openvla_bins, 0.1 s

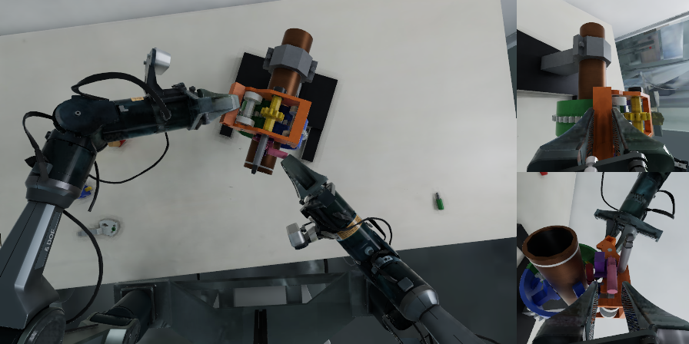R 54 -13 459, -67 -74 4, -5 -1 -100, 28. L -52 -121 458, 85 -26 45, 49 13 -86, 20. Camera 696, -1 -2 -100

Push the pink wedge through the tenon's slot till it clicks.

130 129 128 128 128 128 72 128 128 128 128 128 128 0
